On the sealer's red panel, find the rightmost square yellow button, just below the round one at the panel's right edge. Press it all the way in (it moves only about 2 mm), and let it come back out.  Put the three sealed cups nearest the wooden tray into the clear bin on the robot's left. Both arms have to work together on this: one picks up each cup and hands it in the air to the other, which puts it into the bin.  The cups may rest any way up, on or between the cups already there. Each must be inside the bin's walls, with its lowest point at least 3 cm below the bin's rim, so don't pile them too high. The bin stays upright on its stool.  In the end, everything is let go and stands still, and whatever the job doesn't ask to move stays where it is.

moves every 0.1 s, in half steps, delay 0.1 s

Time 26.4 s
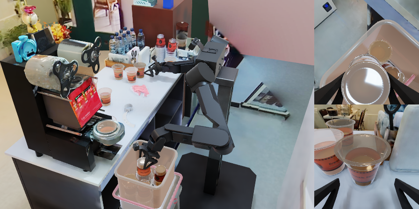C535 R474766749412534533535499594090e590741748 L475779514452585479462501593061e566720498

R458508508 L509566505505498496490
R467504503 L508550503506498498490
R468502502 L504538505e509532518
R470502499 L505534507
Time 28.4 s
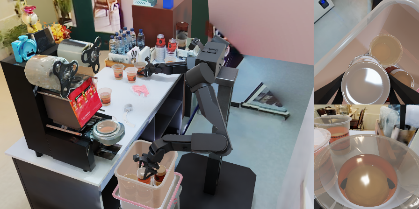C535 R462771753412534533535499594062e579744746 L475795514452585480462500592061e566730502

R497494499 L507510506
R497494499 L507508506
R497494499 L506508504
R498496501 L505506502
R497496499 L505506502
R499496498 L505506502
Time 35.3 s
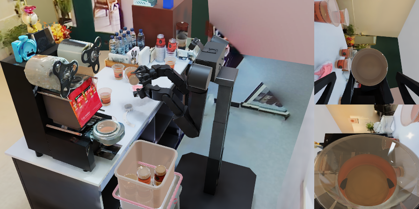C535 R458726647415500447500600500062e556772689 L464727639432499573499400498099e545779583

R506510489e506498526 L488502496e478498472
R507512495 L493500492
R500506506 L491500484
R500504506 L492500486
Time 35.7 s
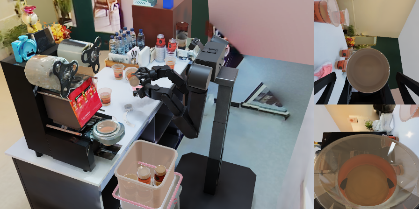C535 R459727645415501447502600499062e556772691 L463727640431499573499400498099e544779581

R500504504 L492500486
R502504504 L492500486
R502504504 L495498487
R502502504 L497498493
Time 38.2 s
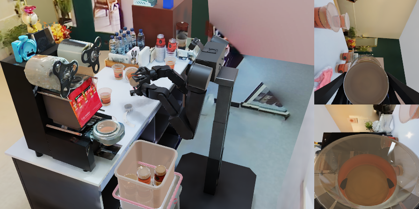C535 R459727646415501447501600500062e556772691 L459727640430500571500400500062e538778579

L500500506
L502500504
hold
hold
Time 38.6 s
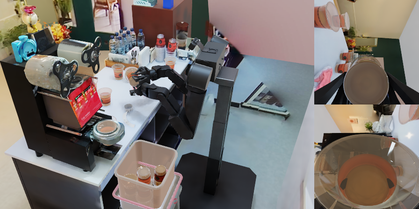C535 R459727646415501448501600500062e556772691 L458727641430500571500400500062e537778579

R499500498498500501539
R499500498498500501539
R499500498500500500533
R500502500500500500512 L498496494
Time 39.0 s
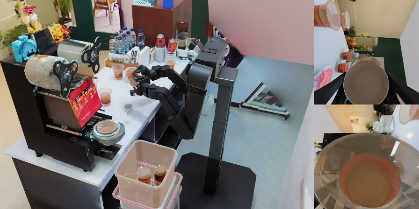C535 R459727646415501448501600500093e556772691 L459727642430501572499400500062e537778579

L498496494
L500496496
hold
R514502507
R526502517
R544502529 L504498483
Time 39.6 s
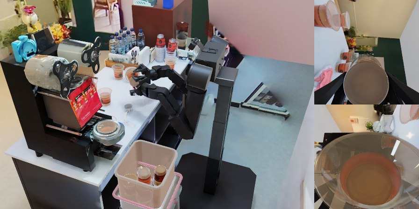C535 R460727646415500447501600499099e558772692 L459727642430501572499400500062e537778579

R550502544504502500500 L506498467
R543506554512504502500e542500554 L510502444493498499490e502496447
R534508557519506503500 L515506431486500497490e497494428
R518520566529508501500 L515512420475498497490
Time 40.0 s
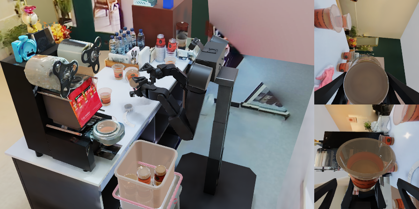C535 R468728653415503447501600504099e564772699 L459728636431504572497400502062e536778575

R507522571535510501500 L516512422474496495490
R499524567535508501500 L517510426471498497490
R496514558534506503500 L514512423468498496490
R494520554536508503500 L515514425468498496490
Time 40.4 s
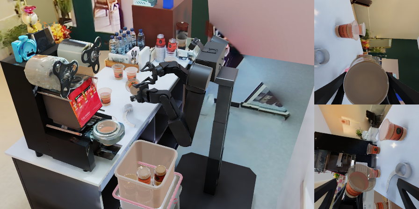C535 R470734666412514454503597525099e569768713 L461732621430522568490403521062e532774559

R495524556535508501500 L514514423468496496490
R496524558535506501500 L517516426467498494490
R493526561535508501500 L515516425467498492490
R492532564534508499500e513470547 L512516424467498494490
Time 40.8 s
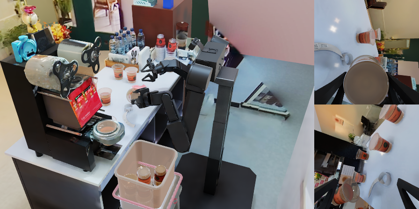C535 R470738676410522462502588547099e571762724 L463737606431540560483410541062e528766541

R491530562533508497500 L513518426467500494490
R491530562533508497500 L517524424466498490490
R491526562534508499500 L515522425466498490490
R492530564534510499500 L514522429467500492490
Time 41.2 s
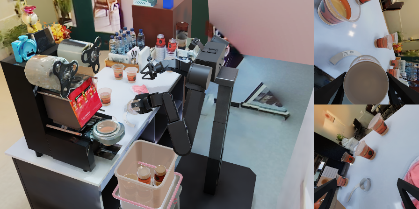C535 R469743686409530473505575566099e574756733 L464741592433557548477423559062e527754523

R493530561534508499500 L514526429466498490490
R493530563534508499500 L514532429468498489490
R492528570536510498500 L510532429466498490490
R492528566534508499500 L510542425465494488490
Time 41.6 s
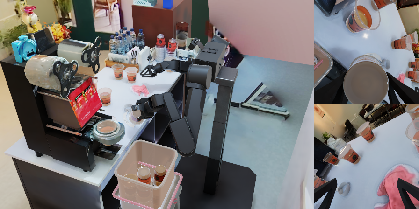C535 R468748697407535485509558581099e576750740 L467746579437569535474438574062e530741511

R492526564534508499500e508478520 L506542424465496488490e516438459
R493528568533510497500e509482516 L508546425466496486490
R493530563532510498500 L510550429465496484490
R495530567534508499500 L509546427465498484490
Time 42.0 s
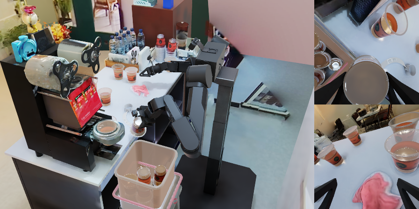C535 R467753708407536498513538592099e577746743 L468753565440579517468458585062e534730503

R493528568534508499500 L508544423464496487490
R496518549521508498500 L505530448477496490490
R496516538516506498500 L504524457479498491490
R495510536520504501500 L507526454477498492490
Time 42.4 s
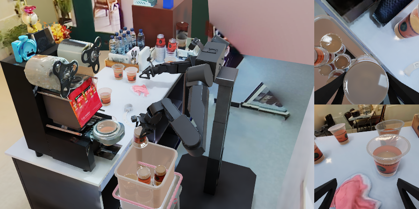C535 R466758717407536508517521596099e578743746 L470759555446584502464475590062e534720498

R495512545522506500500 L507528448475498491490e498474490
R497508536514506498500 L505520465486498493490e500488496
R496504528511504500500 L507522475491498493490
R497502525512502502500 L508518471487498495490
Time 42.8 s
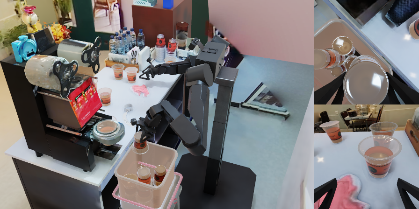C535 R466761721408536514519512597099e578742747 L471763549449586492463486592062e534717497

R497504529511504500500 L501514470485498495490
R498502527511504500500 L502512473487498495490
R496500523511502500500 L502510473490498496490
R498500520509502501500 L501508476490498497490
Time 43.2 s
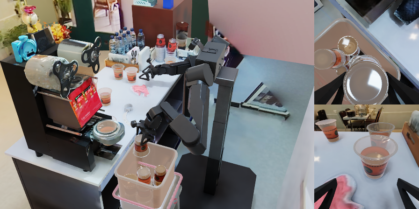C535 R465762724408535516520507598099e578741748 L471765546451586487462492592062e533715497

R497500525509504501500 L501510476490498496490
R496500523509504501500 L499508477488500498490e497496499
R498500522509502501500 L500506478490500497490e500498500
R499498518506502500500 L508514488495498493490
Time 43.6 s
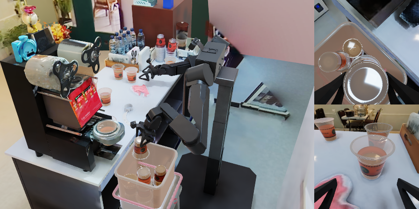C535 R465763725408534518521503598099e578741748 L470765542450585482462497593062e533714496

R498496516 L507512491496498495490
R496494512 L503508492
R498494512 L503506490
R498496512 L503504490
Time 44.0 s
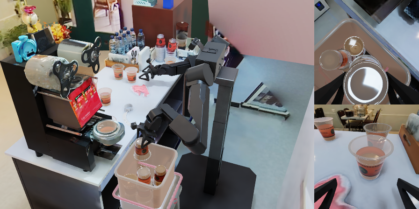C535 R465763726408534519521502598099e578741748 L472767542453586482462499593062e533714496

R499496509 L500502494
R499498507
hold
hold
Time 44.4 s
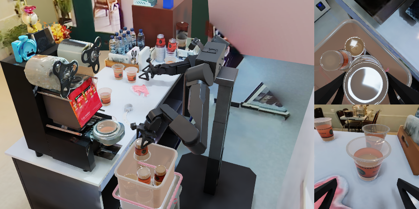C535 R465762727408533520521501598099e578740748 L471767542453586481462499592062e533714496

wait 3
R491504504 L499512498
R483510505 L500526496
R473514507 L502548495
R465518504 L509566496
